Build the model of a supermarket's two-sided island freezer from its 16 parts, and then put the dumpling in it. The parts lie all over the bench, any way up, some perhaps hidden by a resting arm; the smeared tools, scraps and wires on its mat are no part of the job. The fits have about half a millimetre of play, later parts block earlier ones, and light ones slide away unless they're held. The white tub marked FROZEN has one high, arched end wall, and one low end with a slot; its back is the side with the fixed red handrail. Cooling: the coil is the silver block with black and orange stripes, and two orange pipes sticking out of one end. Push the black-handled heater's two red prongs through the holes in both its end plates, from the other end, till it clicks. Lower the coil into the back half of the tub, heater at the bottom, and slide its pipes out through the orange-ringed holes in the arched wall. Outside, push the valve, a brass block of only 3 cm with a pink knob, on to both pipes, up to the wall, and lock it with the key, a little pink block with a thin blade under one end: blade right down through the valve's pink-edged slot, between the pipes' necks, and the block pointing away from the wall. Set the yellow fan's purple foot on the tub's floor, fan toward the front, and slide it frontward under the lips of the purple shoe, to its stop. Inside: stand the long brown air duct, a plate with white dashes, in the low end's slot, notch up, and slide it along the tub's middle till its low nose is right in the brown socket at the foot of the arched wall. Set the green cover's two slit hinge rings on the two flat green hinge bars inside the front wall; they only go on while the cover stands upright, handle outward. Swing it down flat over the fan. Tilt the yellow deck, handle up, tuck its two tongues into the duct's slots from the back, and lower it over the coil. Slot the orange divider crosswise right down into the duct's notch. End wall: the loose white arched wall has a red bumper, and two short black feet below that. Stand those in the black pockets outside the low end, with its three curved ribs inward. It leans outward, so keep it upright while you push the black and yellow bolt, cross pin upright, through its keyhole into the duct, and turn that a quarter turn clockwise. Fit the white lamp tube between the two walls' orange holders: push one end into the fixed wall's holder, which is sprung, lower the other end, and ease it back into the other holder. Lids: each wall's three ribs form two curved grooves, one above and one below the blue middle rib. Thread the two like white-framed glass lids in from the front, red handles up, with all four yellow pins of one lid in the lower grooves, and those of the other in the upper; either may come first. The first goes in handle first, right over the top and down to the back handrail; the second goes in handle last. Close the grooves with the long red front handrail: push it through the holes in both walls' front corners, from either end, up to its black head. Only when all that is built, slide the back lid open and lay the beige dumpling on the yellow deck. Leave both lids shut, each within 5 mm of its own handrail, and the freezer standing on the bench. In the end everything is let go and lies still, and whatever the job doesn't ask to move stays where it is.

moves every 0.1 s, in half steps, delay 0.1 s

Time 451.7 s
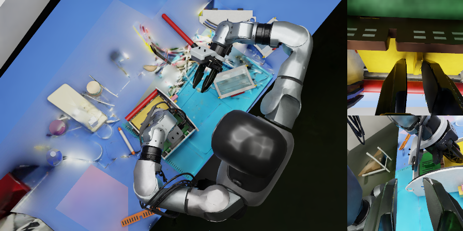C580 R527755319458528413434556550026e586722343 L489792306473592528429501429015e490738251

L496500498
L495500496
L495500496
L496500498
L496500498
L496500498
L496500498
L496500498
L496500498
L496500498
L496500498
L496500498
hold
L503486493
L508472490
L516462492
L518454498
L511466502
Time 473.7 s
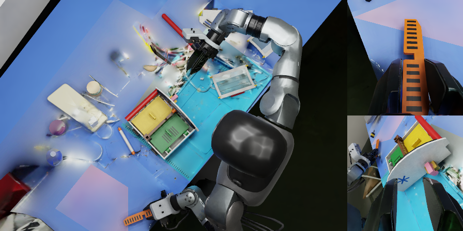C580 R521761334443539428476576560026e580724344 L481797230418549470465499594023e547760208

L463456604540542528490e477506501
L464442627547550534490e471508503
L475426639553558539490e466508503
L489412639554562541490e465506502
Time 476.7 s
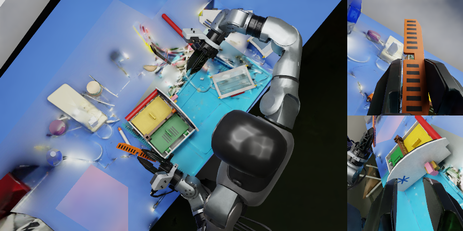C580 R521761334443539428476576560026e580724344 L481768277419497558551448568023e534762208

L501492502
L501494502
L501494502
L501494502
L501494502
L498494501
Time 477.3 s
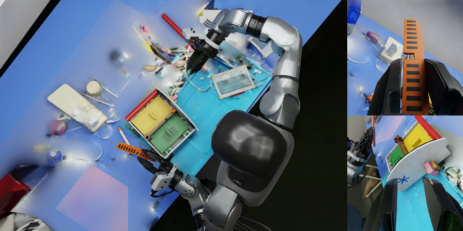C580 R521761334443539428476576560026e580724344 L481767276419496558551448568023e534762208

L498496501
hold
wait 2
R502498503511494512500
R504496507522488522500
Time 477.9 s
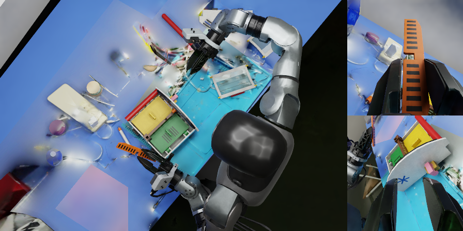C580 R521761334442539428475576560026e580724344 L481767277419495558552448568023e534762208

R505494504530482531500
R501492502533480531500
R499490498533480531500
R497492495534480533500
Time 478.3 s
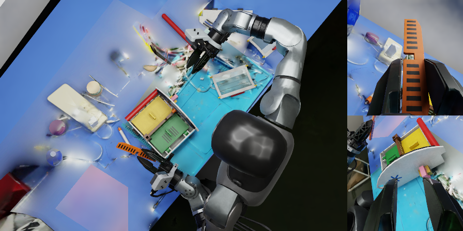C580 R522761335442540429458560568026e583724343 L481767277419495559552448568023e534762208

R494494492534480533500
R491492489534480533500
R488492486534482533500
R486494483533482531500
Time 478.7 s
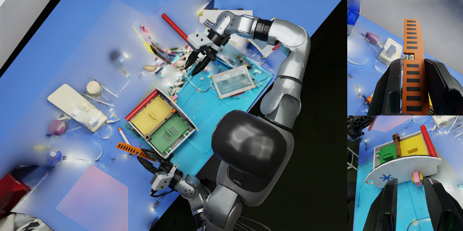C580 R521761333443542430442540571026e585723343 L481766277419495558552448568023e534762208

R483494478533482531500
R482494476532482534500
R482498473531482532500
R481498472530482531500
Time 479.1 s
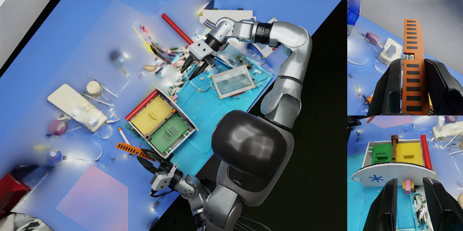C580 R518761330442545432429511569026e586724343 L481766277419495558552448568023e534762208

R487498477522486522500
R487498477519486518500
R485500474521486520500
R485500474521488520500
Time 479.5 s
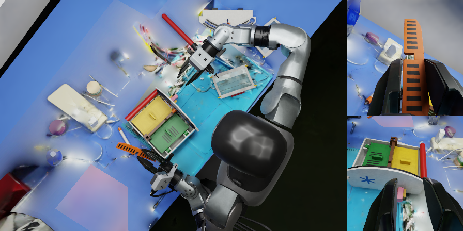C580 R516760327441546433423494564026e586725343 L481766277419495558552448568023e534762208

R485498474520488523496
R484498472520486523500
R483500471519486521500
R483500471521486520500
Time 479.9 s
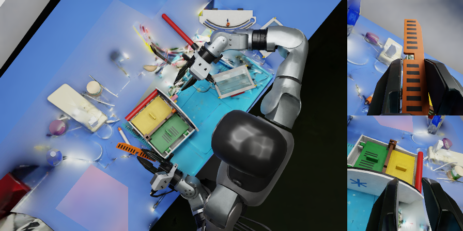C580 R513761323440546435421477556023e585727343 L481766277419495558552448568023e534762208

R483500471521488520500
R484500469522486522500
R483500468522486522500
R483500468522486522500
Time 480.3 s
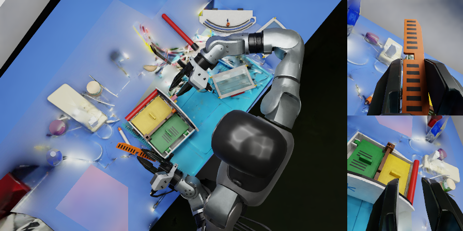C580 R509761318439547436421459545023e583730343 L481766277419495558552448568023e534762208

R483502468521486520500
R490502478513490513500
R489500476514490514500
R485500474516490516500
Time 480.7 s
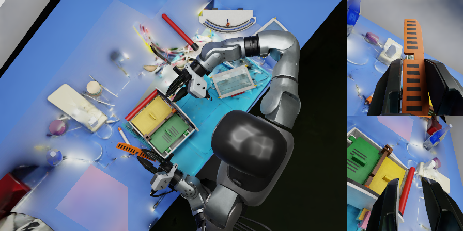C580 R506761314438547437423446535023e580732343 L481766277419495558552448568023e534762208

R483500468518488519500
R488502479514492514500
R490502478514490514500
R485502474516490516500
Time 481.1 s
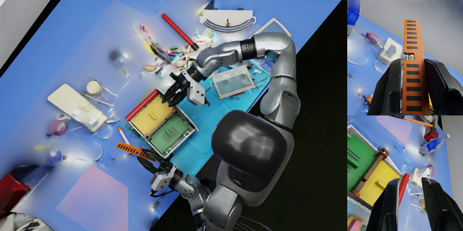C580 R503761310437547438427436526023e578734343 L481766277419495558552448568023e534762208

R483502468518488519500
R489502476514492514500
R487502477514490514500
R485500474517488518500
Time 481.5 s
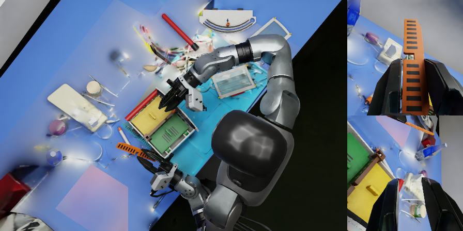C580 R500761307436546439433428516023e575736342 L481766277419495558552448568023e534762208

R482500469521488520500
R488502479514492514500
R488502479514490514500
R488500474517488518500
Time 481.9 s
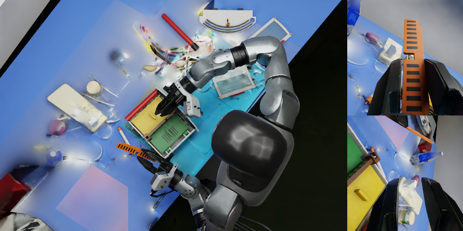C580 R497762303435546440439421505023e572738342 L481766277419495558552448568023e534762208

R483500468519486521500
R490502478514492514500
R488502479514492514500
R484500477517490518500
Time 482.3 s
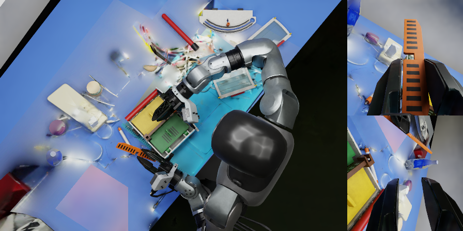C580 R494762300434546440447415493023e568739341 L481766277419495558552448568023e534762208

R483500471519486521500
R482504473522486522500
R483504471523486523500
R484502472522488522500
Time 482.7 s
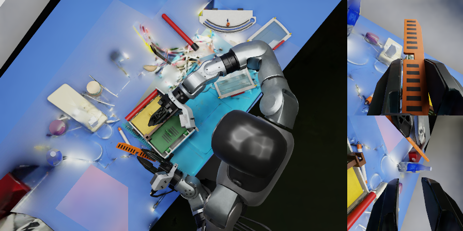C580 R491762296433545441456412482023e565740340 L481766277419495558552448568023e534762208

R485502474519488521500
R487500477519488521500
R488500479518488519500
R491500479516490516500
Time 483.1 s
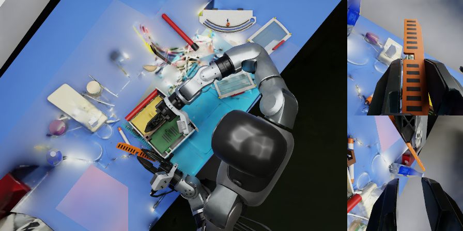C580 R487762293432544441469410469023e561741339 L481766277419495558552448568023e534762208

R491500479513490516500
R492500481513490516500
R492498484513490516500
R493498483512490514500
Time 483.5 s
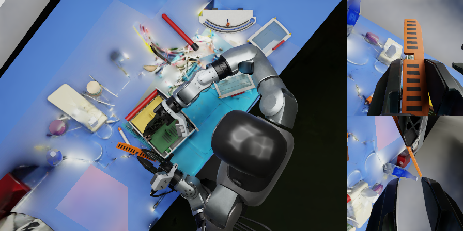C580 R485763290431543442480411459023e558741338 L481766277419495558552448568023e534762208

R493498483512490514500
R494498484511490512500
R494498484511492512500
R496498486511492512500
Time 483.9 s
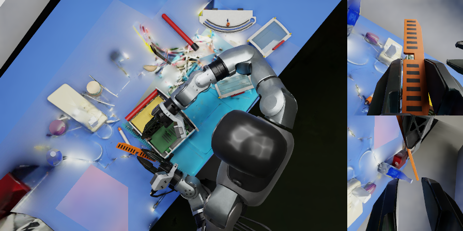C580 R484763289431542442487413453023e556741337 L481766277419495558552448568023e534762208

R494498484511492512500
R496498486511492512500
R496498486509492513500
R497496488507494510500
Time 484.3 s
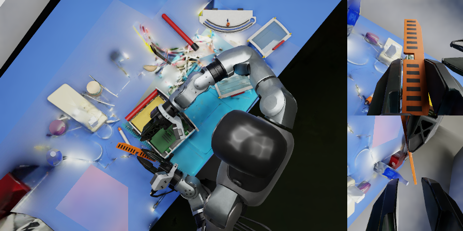C580 R483763288430542442494416447023e555741337 L481766277419495558552448568023e534762208

R497496488508492512500
R496496486511492512500
R494496487512490514500
R494496484512490514500
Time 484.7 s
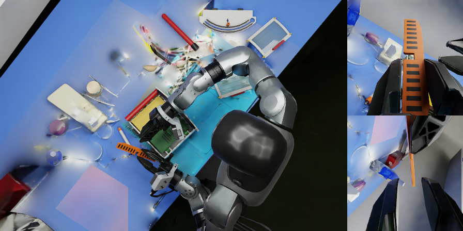C580 R482764287430541442500418442023e554741336 L481766277419495558552448568023e534762208

R496498486513490516500
R498498487508492512500
R499496491504496507500
R499494491
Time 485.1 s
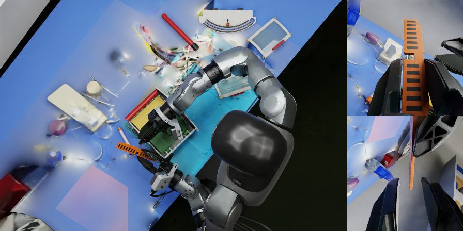C580 R481764286430540441508423437023e552741336 L481766277419495558552448568023e534762208

R499494491
R500494493
R500494493
R500494493
R500494493
R500494493
R500494493
R501494494
R501496494
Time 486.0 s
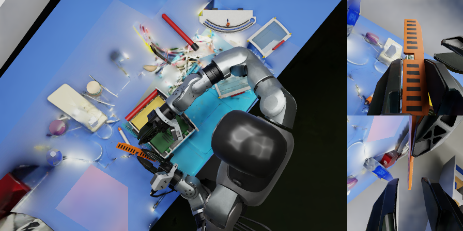C580 R481763285430540441509423437023e552741336 L481766277419495558552448568023e534762208

R501498497
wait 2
R495500496504502499500
R490502492508504497500
R487504492508504497500
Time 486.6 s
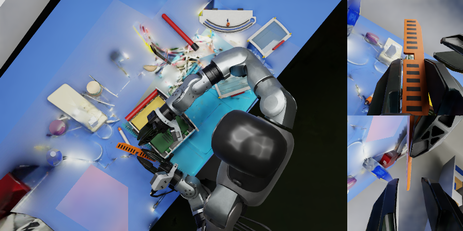C580 R480763285429541442509424436023e552741335 L481766277419495558552448568023e534762208

R490504492508504497500
R491506497505504497500
R491504497
R492506496
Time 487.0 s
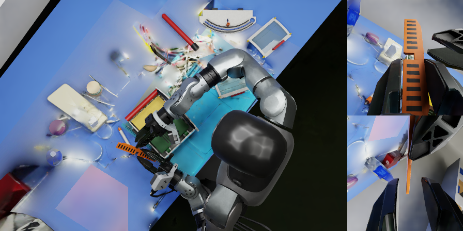C580 R479763283429544445507427432023e549740334 L481766277419495558552448568023e534762208

R492506496
R492504496
R492504496
R494502499
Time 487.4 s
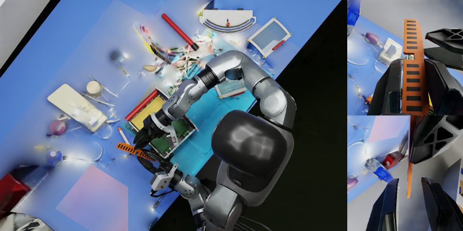C580 R477764282429545445506427432023e548741333 L481766277419495558552448568023e534762208

R493502497
R493502497
R492504496
R492504496
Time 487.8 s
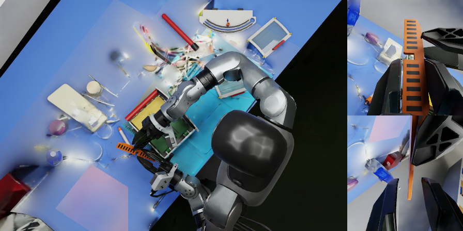C580 R476765281429545446506427432023e547741332 L481766277419495558552448568023e534762208

R492502496
R492502496
R494502494
R495500496
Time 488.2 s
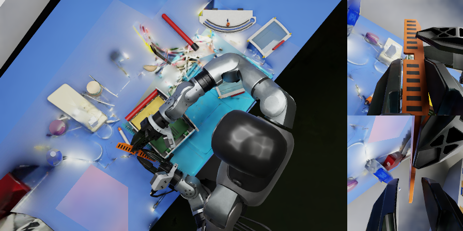C580 R475766281429545446506427432023e546741331 L481766277419495558552448568023e534762208

hold
hold
hold
hold
R500500500498500501478
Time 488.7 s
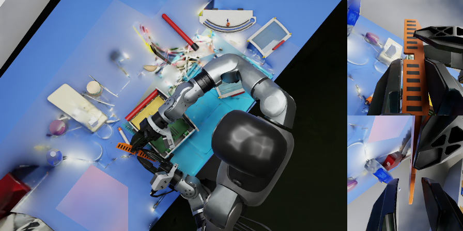C580 R475766280429545446506427432023e546741331 L481766277419495558552448568023e534762208

R500500500498500501478
R500500500500500500492
hold
hold
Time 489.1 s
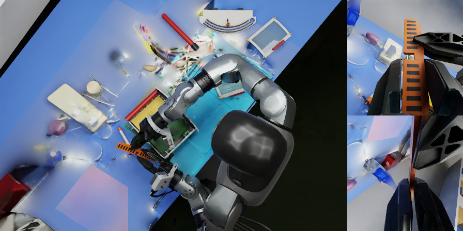C580 R475765280429544445506427432003e546741331 L481766277419495558552448568023e534762208

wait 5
L500500500500500500515
L500500500500500500515
L500500500500500500512
hold
hold
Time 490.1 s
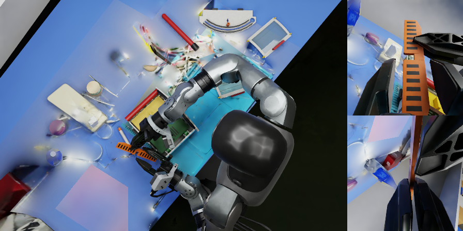C580 R475766281429545446506427432003e546741331 L481766277419495558552448568037e534762208

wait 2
L510500493
L517500489
L520498487
L514496493
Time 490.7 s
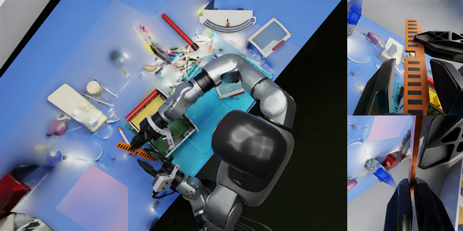C580 R475766281429545446506427432004e546741331 L482767275419496558551448568037e535761207

L513498494
L514498493
L518500491
L518498491
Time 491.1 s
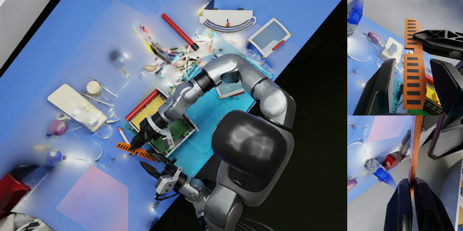C580 R475766281429545446506427432004e546741331 L484767274419495558551448568037e537760206

L516498492
L509498496
L506500498
L504500499
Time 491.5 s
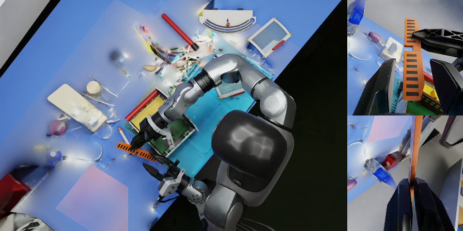C580 R475766280429545446506427432004e546741331 L486766273419495558551447568037e538759205

L504500499
L504502499
L504502499
hold
L504502499
L504502499
L504502499
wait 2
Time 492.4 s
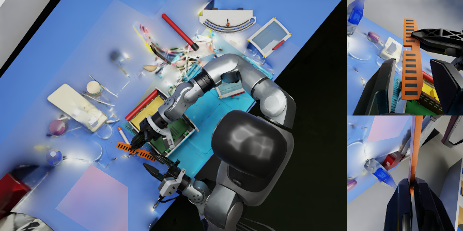C580 R475766280429545446506427432004e546741331 L486766273419495558552447567037e538759205

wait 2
L501500487
L501500476500498500500
L499498467500494500500
L498496465502492499500
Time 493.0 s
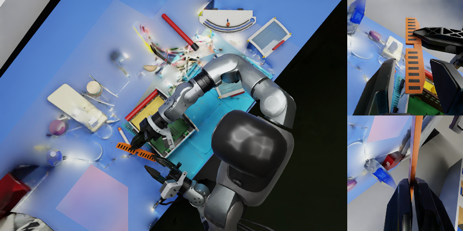C580 R475766280429545446506427432004e546741331 L487767270419495558552448568037e539757204

L498496465502494499500
L497494471
L497492471501496502500
L499490469501494502500
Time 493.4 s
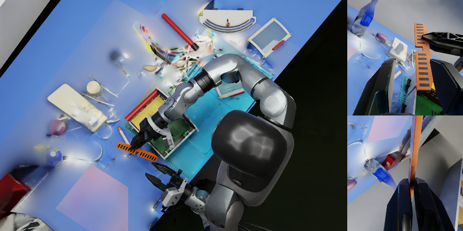C580 R475766280429545446506427432004e546741331 L488767265418496556550448569037e540754201

L499490467501494502500
L499490467502494503500
L498490465501494502500
L499492469
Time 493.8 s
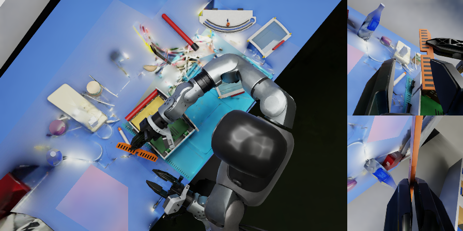C580 R475766280429545446506427432004e546741331 L488765259416495554549448570037e541751199

R504492507504506492498 L497496481
R506482513508512483498 L496496491
R507476514507516478498 L497498495
R512482521509516477498 L498500497
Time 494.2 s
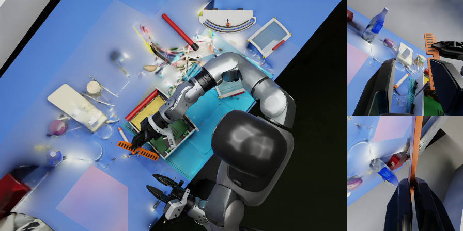C580 R475765281429549449501429430004e546740332 L489765257416495554548448571037e541749197

R518490527509516477498 L498500497
R520492530511514476498 L498500497
R514492517506510484498 L498500497
R512496518506510487498 L498500497
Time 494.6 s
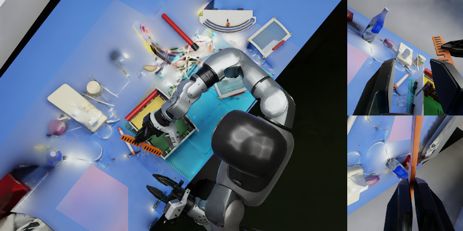C580 R479762286433562460484435426004e546736334 L489764257416495553548448571037e541749197

R514502524507510486498
R516502531511512483498
R516502528509512484498
R518504527509512484498
